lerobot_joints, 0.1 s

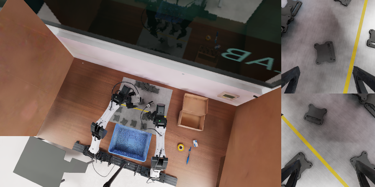R joints 13 114 105 -53 -16 -31, 463 -86 192, 36 38 -85, 75 -66 2, 85. L joints -14 130 127 -64 29 52, 496 53 183, 23 -55 -80, -94 -34 -3, 80. Camera 228 -86 1475, 25 10 -96, 31 -95 -1
{"right_j1.pos": 13.0, "right_j2.pos": 114.1, "right_j3.pos": 104.7, "right_j4.pos": -53.4, "right_j5.pos": -16.2, "right_j6.pos": -30.9, "right_grip.pos": 91, "left_j1.pos": -13.7, "left_j2.pos": 130.4, "left_j3.pos": 127.4, "left_j4.pos": -63.9, "left_j5.pos": 28.8, "left_j6.pos": 52.0, "left_grip.pos": 86}

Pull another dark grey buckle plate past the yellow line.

{"right_j1.pos": 13.0, "right_j2.pos": 112.3, "right_j3.pos": 105.3, "right_j4.pos": -49.1, "right_j5.pos": -1.4, "right_j6.pos": -2.2, "right_grip.pos": 91, "left_j1.pos": -17.2, "left_j2.pos": 135.4, "left_j3.pos": 133.0, "left_j4.pos": -62.0, "left_j5.pos": 24.6, "left_j6.pos": 39.4, "left_grip.pos": 86}
